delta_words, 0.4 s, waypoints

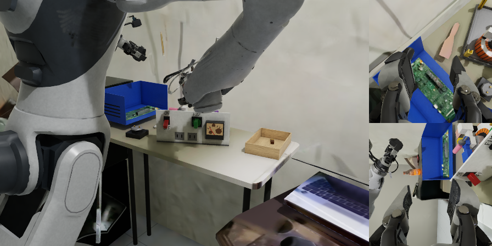R 1 230 1004, -20 21 96, 21 96 -17, 50. L -172 172 1357, 81 57 16, 19 0 -98, 43. Camera 445, 0 32 95, 100 0 0

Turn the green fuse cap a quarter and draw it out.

R right 46 down 129 away 6 tipaway 9 cw 3 tipleft 12 open 1 L right 0 tipaway 0 open 1
